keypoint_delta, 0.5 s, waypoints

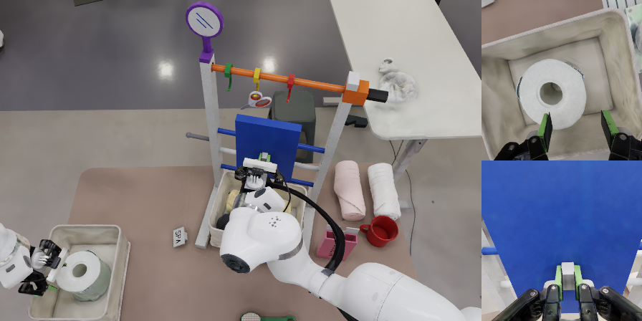R 62 864 569, 23 23 95, 97 -1 -23, 17. L -516 1037 293, 24 97 -3, -14 0 -99, 65. Camera 1233, 0 84 55, 100 0 0

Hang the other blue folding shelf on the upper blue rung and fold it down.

R505497520517496496484497504 L500500500500499505499499496
